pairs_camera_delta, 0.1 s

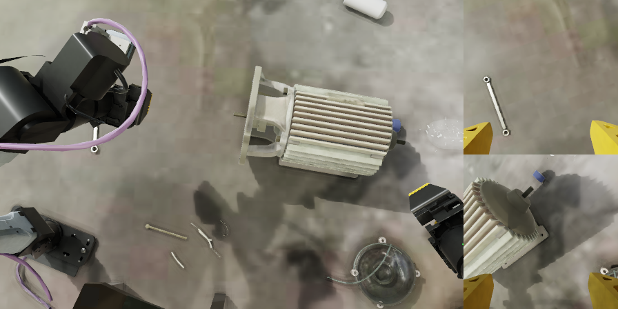R 332 90 623, 2 -42 91, 63 71 32, 67. L -189 -108 632, 13 -30 94, 94 33 -3, 69. Camera 861, 0 -18 -98

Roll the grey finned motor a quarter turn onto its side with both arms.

R: position x=+3 y=-12 z=+7 rotation rx=+6.5 ry=-5.5 rz=+7.0 grip=-6 | L: position x=+38 y=-6 z=-3 rotation rx=+3.5 ry=+1.4 rz=-4.3 grip=-6
